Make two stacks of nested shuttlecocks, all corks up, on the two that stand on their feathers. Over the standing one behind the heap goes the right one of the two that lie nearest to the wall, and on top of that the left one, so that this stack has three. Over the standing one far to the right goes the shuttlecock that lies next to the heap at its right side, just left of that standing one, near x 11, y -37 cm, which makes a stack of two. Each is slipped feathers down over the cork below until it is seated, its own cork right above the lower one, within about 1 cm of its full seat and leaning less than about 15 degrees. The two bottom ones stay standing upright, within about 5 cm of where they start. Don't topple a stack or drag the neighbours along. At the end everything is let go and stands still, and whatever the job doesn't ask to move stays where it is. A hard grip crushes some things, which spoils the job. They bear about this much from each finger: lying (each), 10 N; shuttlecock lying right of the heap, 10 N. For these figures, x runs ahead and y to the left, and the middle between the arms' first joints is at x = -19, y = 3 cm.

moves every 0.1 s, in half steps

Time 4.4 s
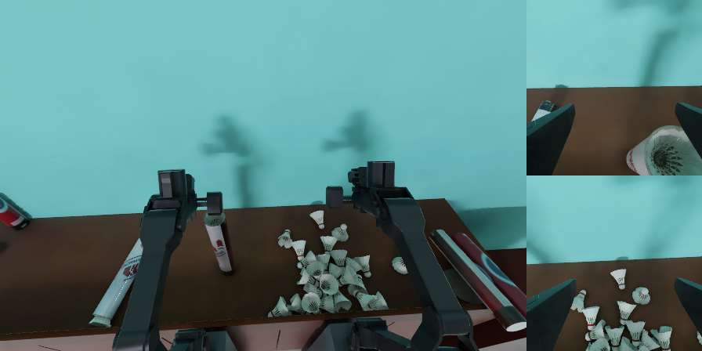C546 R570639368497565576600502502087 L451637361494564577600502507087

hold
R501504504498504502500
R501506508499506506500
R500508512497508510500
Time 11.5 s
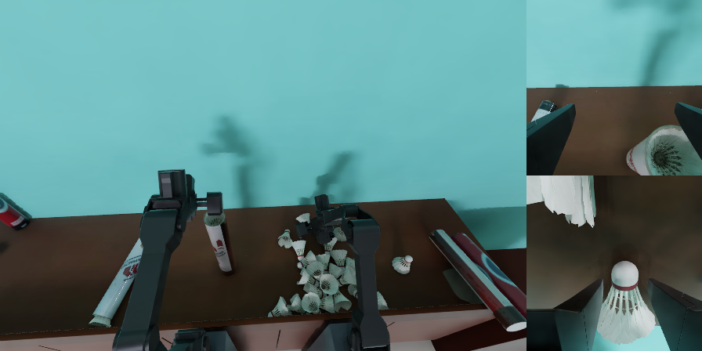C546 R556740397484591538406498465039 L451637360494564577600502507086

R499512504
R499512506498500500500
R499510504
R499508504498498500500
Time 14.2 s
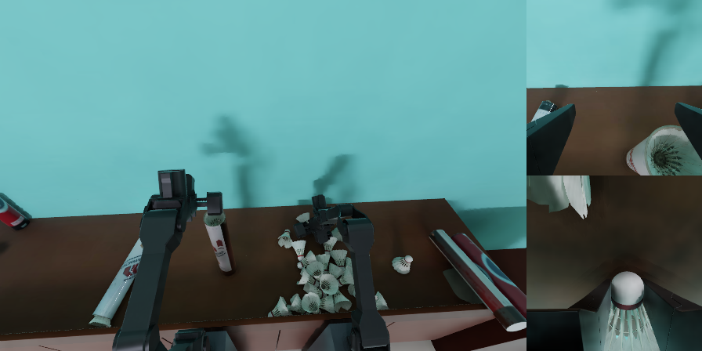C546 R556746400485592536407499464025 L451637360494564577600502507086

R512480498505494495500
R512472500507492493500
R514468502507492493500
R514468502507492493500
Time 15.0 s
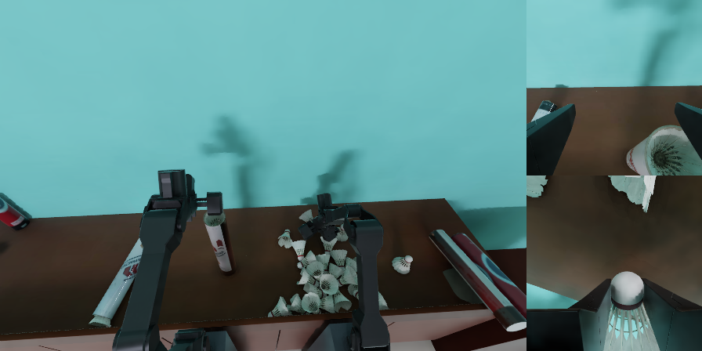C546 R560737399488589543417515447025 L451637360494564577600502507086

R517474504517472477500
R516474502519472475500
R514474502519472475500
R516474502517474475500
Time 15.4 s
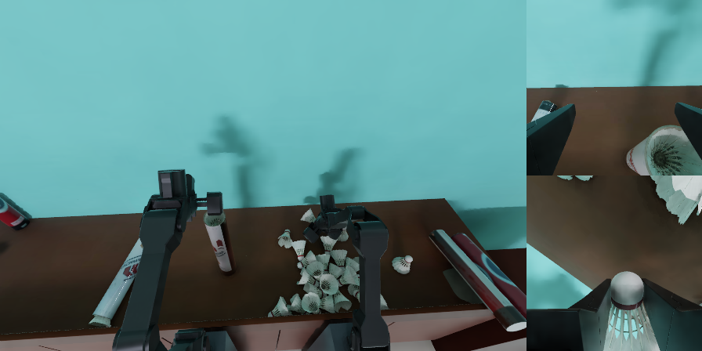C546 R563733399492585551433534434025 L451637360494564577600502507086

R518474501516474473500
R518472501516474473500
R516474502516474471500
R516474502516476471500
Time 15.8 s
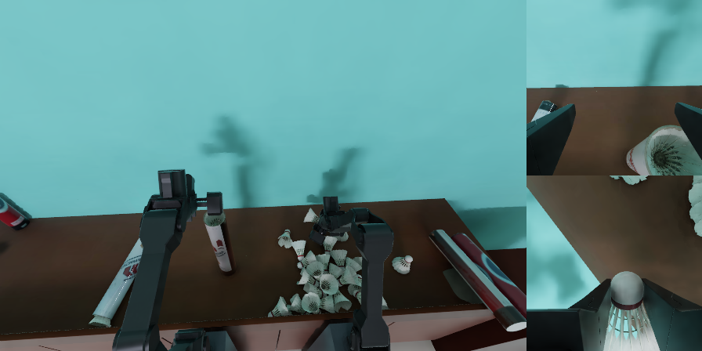C546 R567728399497581559454551428025 L451637360494564577600502507086

R518476501516476471500
R518474501514476470500
R520474501514478470500
R518474501514478470500
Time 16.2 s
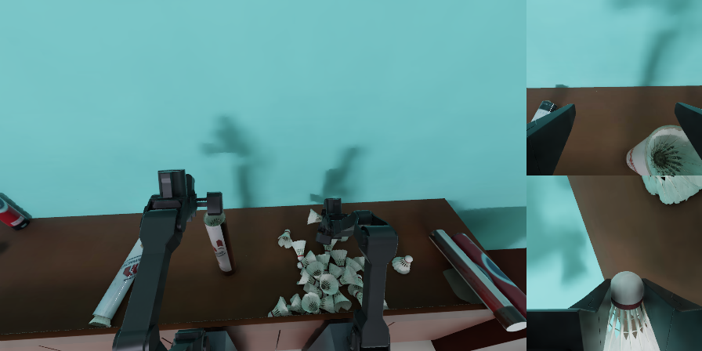C546 R571724399501575566479565427025 L451637360494564577600502507086

R516476500514478470500
R518474501513480468500
R520474501511480466500
R516478502510484472500
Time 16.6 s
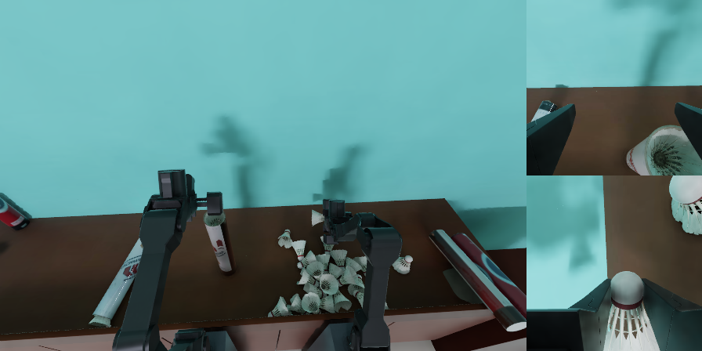C546 R574720399506569572505572431025 L451637360494564577600502507086

R512484500507488479500
R506490501504496489500
R502494502
R502494502
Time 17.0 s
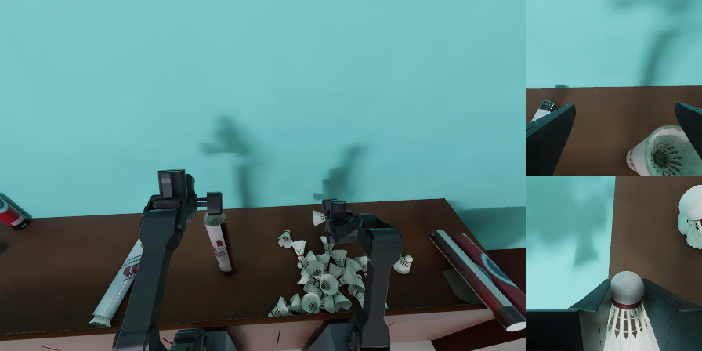C546 R575718399508567574512573433025 L451637360494564577600502507086

R502496502
R500496502
R500496502
R501496504
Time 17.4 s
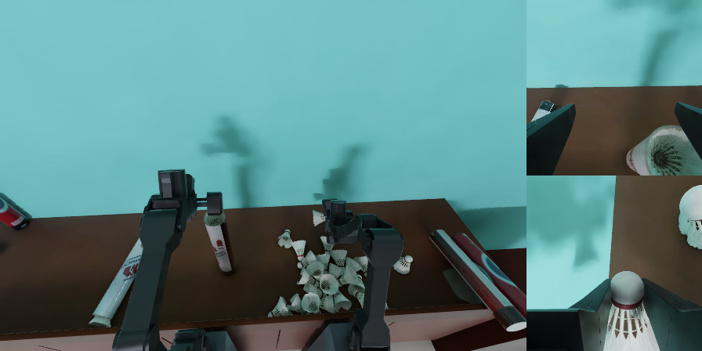C546 R575718399508566574512573433025 L451637360494564577600502507086

hold
hold
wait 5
R508490499500496486500
R516480498500492472500
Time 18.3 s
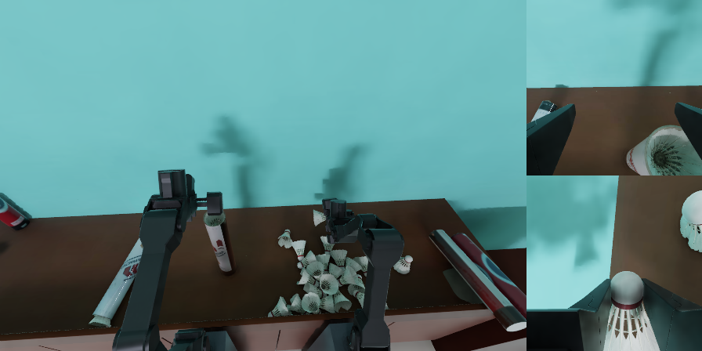C546 R576718399509566575514573433025 L451637360494564577600502507086

R514484498500494476500
R514486498500496476500
R518482497502494471500
R514484498500494476500
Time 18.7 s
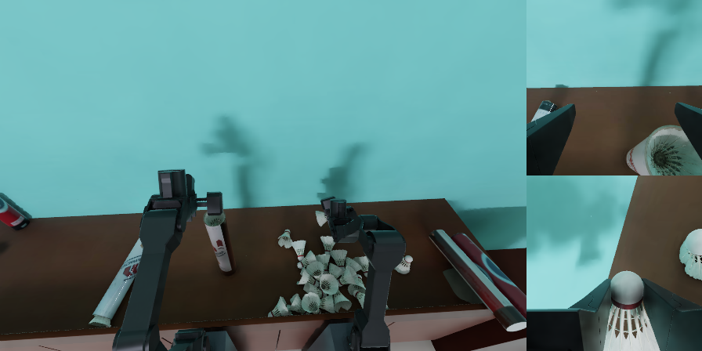C546 R580713399518563576534568435025 L451637360494564577600502507086

R516484498500494476500
R518480497502494469500
R516484498502496475500
R516484498502494475500
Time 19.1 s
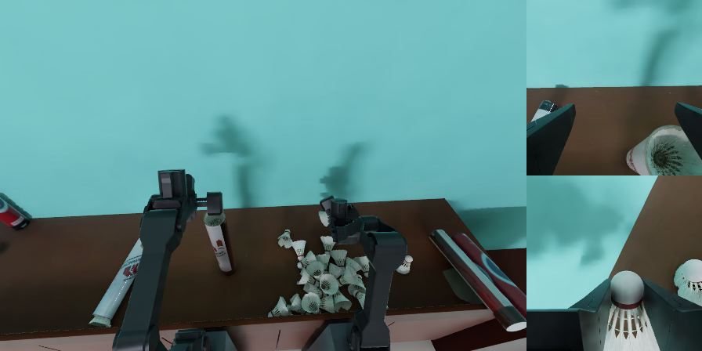C546 R583710399525558577548562438025 L451637360494564577600502507086

R520484497500494470500
R516486498500494474500
R516484498500494476500
R522484497502494469500
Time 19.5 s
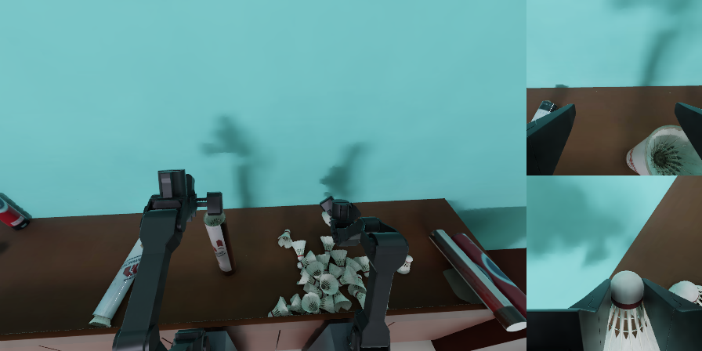C546 R586707399531553579562552441025 L451637360494564577600502507086

R518486497500494476500
R520488497500496476500
R523488495502494469500
R518490497500494474500
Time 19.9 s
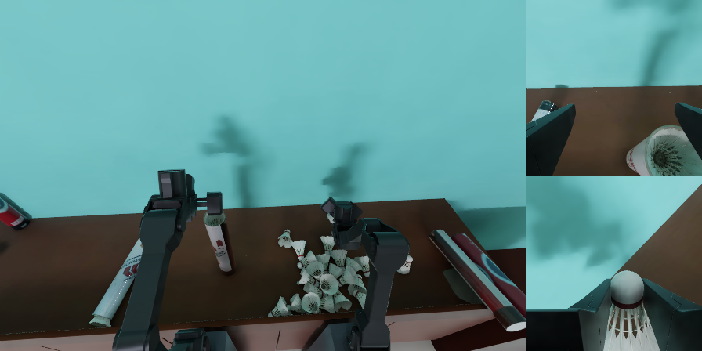C546 R591704398537545581574539445025 L451637360494564577600502507086

R519496495500494474500
R526500496502494469500
R519502495500496476500
R516510496500496476500
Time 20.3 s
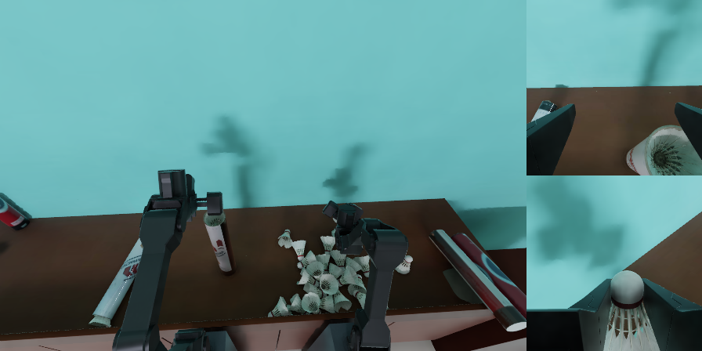C546 R594704398540538583582526449025 L451637360494564577600502507086

R514518496502492469500
R512514496500494476500
R508516497500494476500
R506524497502494471500
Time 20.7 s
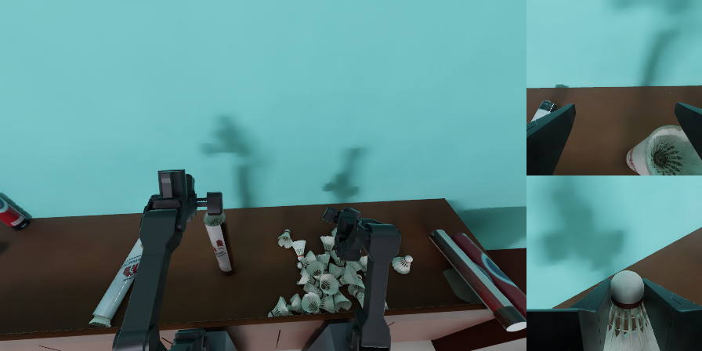C546 R596708397542530586588511453025 L451637360494564577600502507086

R504518497500494476500
R502516500502498486500
R500520498501498492500
R500518498501498494500
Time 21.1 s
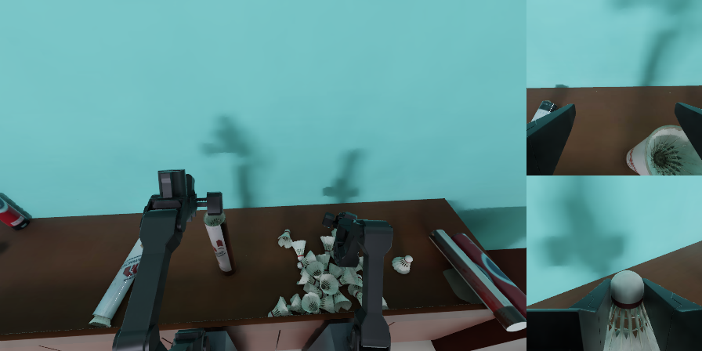C546 R597711396543525587590501456025 L451637360494564577600502507086

R500514500
R500516500
R500516500
R500516500
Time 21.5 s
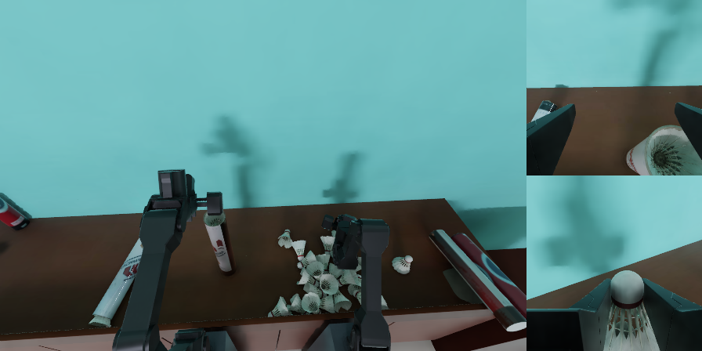C546 R597714396543524587590500456025 L451637360494564577600502507086

R498512500
R498512500
R500512500
R500510500
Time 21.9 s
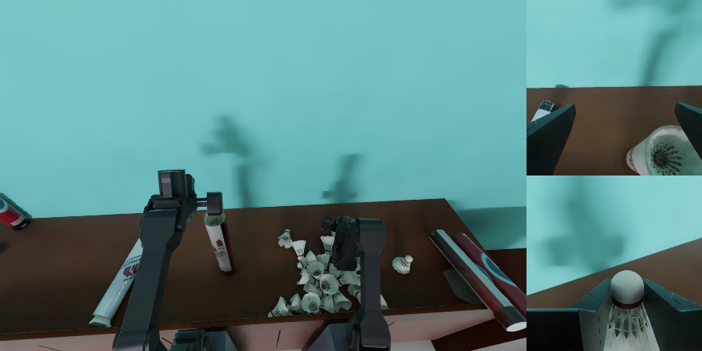C546 R596717396542524587590500456025 L451637360494564577600502507086

R500508500
R500508500
R498508500
R500510500
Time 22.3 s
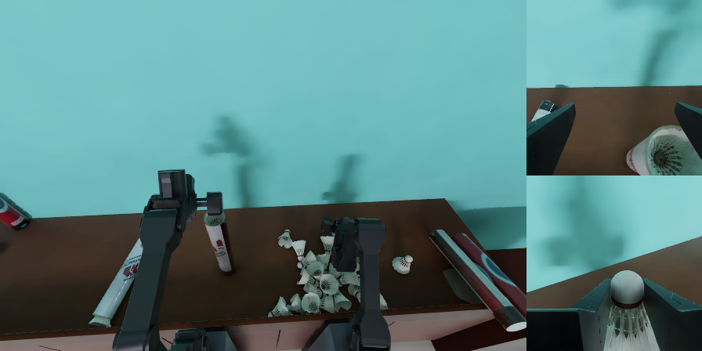C546 R596718396542524587590500456025 L451637360494564577600502507086

R502508500
R500508500
R498508500
R500510500
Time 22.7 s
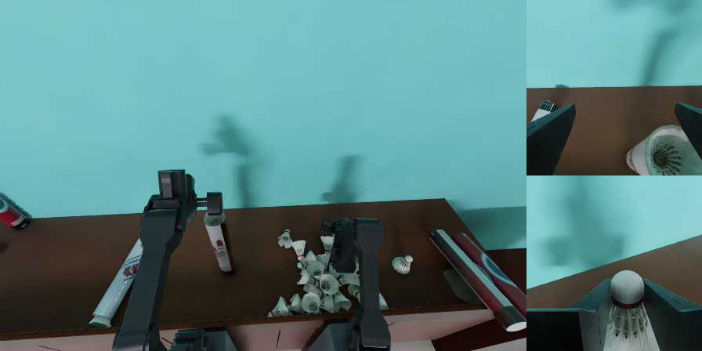C546 R596720396542524587590500456025 L451637360494564577600502507086

R502510500
R500506500
hold
hold
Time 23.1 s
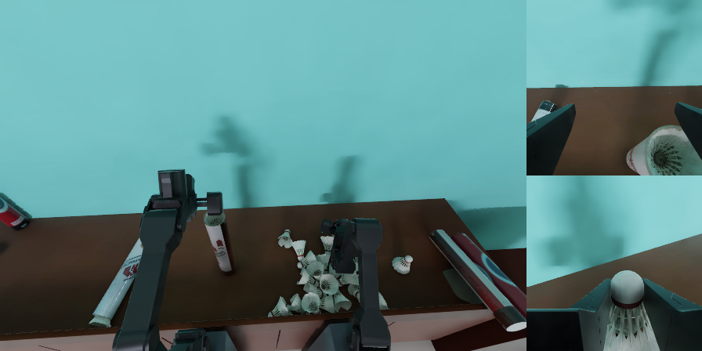C546 R596721396542524587590501456025 L451637360494564577600502507086

hold
hold
R500500500500502498515
R500500500498502498515
R499490494494500503508
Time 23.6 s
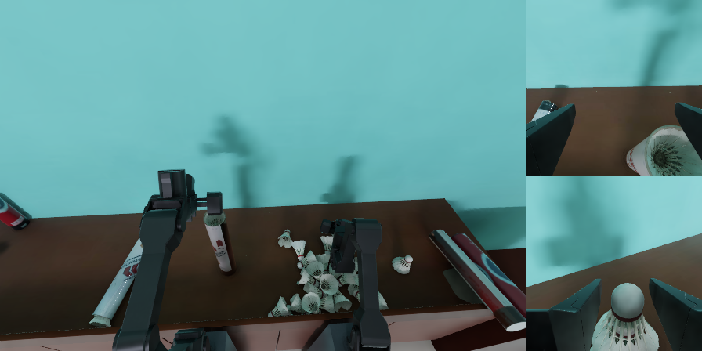C546 R596721396543525587590500456041 L451637360494564577600502507086

R496480488489500506500
R494476485487500506500
R490476485487500506500
R494476485487500506500
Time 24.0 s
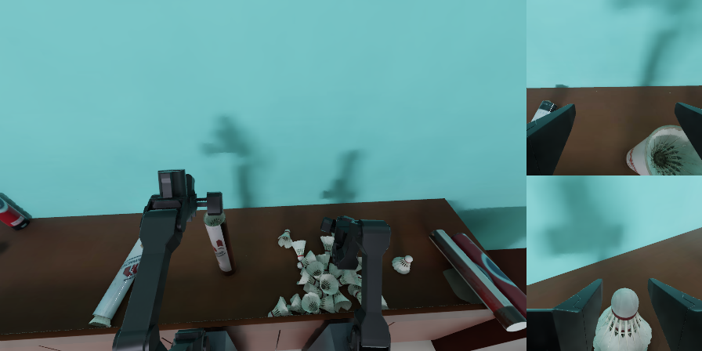C546 R595717393542532585590500456040 L451637360494564577600502507086

R494480487489500506500
R492480487489500506500
R492478487487500506500
R492478485485500506500
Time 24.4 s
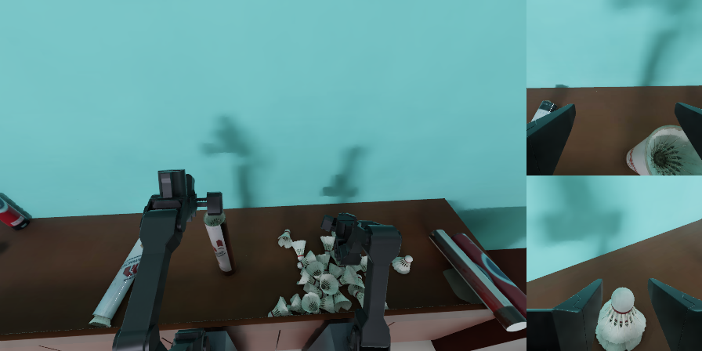C546 R594712391540543581590500455040 L451637360494564577600502507086

R492476485487500506500
R494476485487500506500
R494484489488500504500
R497488494494500503500
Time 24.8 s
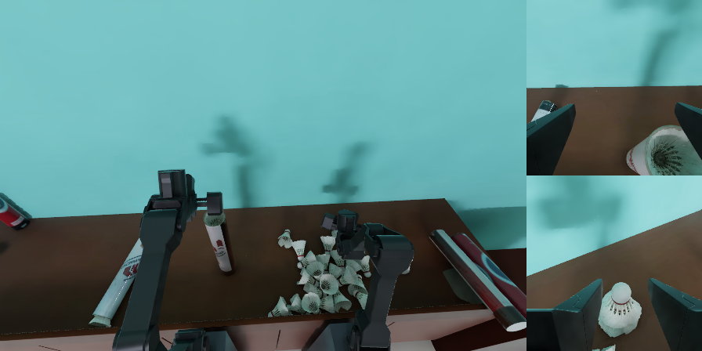C546 R592708388538551577590500455040 L451637360494564577600502507086

R495494495496498503500
R497496496
hold
hold
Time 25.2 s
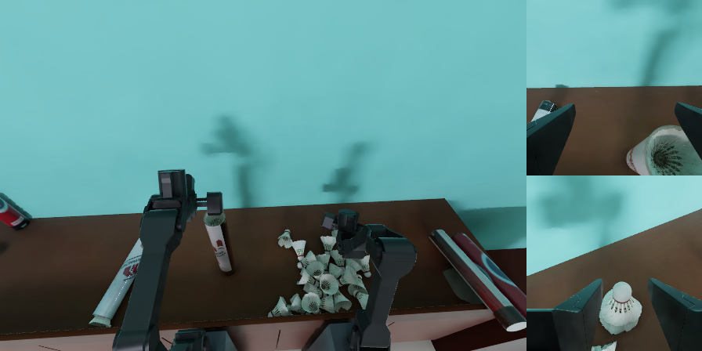C546 R592708388537552577590500456040 L451637360494564577600502507086

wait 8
R498502502
R493508507496498501500
R486514518493496505500
R478520528491494507500
R468526533487492510500
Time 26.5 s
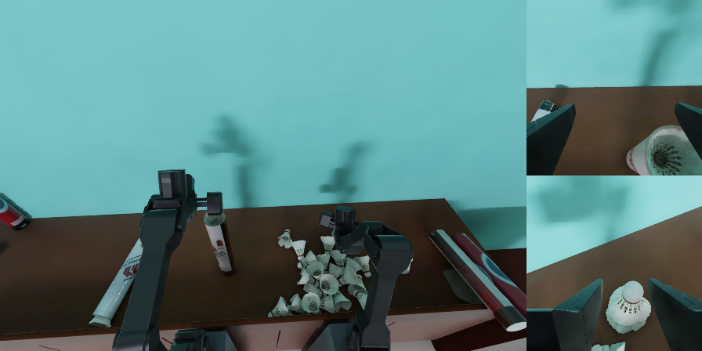C546 R590710391535556576591501458040 L451637360494564577600502507086

R461532536484488513500
R453534539482488515500
R448536542480488515500
R445538540476488516500
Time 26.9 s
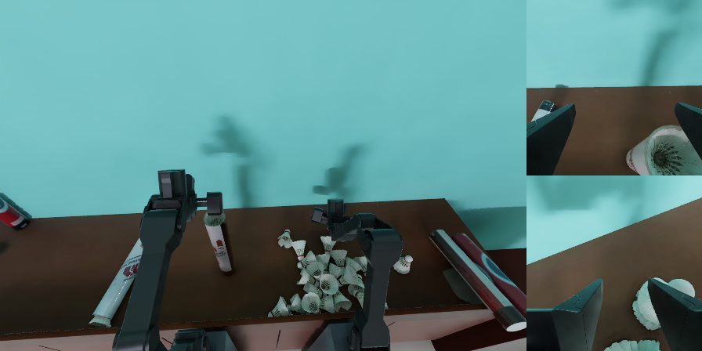C546 R580718399522569569593505465040 L451637360494564577600502507086

R441540537474486518500
R436540530472488518500
R431538526470488519500
R428538519468488519500
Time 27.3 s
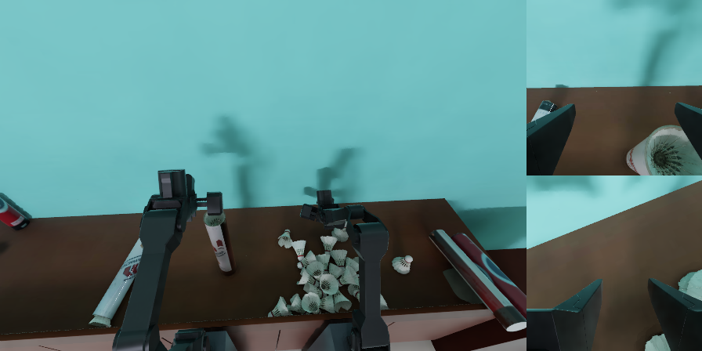C546 R567726405508583555595511471040 L451637360494564577600502507086

R431534512468490519500
R430530506466492519500
R429526498466492519500
R432520492466494519500
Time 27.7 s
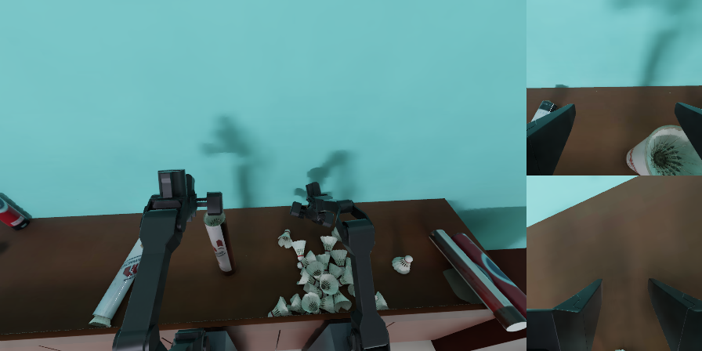C546 R553732405494594534595517472040 L451637360494564577600502507086

R437516487468496517500
R441512480470498515500
R444508478470498513500
R448508475471498510500
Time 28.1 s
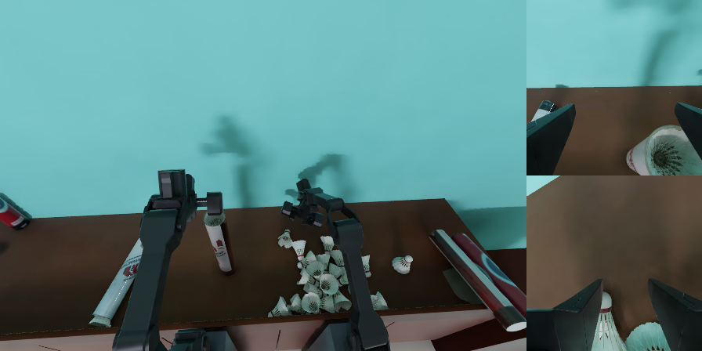C546 R542734401484598513593519470040 L451637360494564577600502507086

R454502476473500510500
R460500476477500509500
R467498479481500507500
R475498481485500506500
